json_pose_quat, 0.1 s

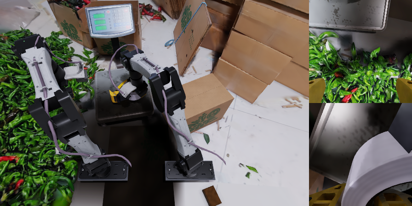R 371 46 160, 0 -2 -100, 72 69 -1, 26. L 281 311 330, 18 -10 -98, -95 -26 -15, 77. Camera -190 -34 934, 54 0 -84, 0 -100 0
{"right": {"position": [0.371, 0.046, 0.160], "rotation": [0.001, 0.394, 0.919, -0.009], "gripper": 0.026}, "left": {"position": [0.281, 0.311, 0.330], "rotation": [0.014, -0.787, 0.608, -0.103], "gripper": 0.077}}

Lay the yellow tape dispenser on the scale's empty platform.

{"right": {"position": [0.375, 0.046, 0.131], "rotation": [-0.004, 0.397, 0.918, -0.012], "gripper": 0.008}, "left": {"gripper": 0.076}}
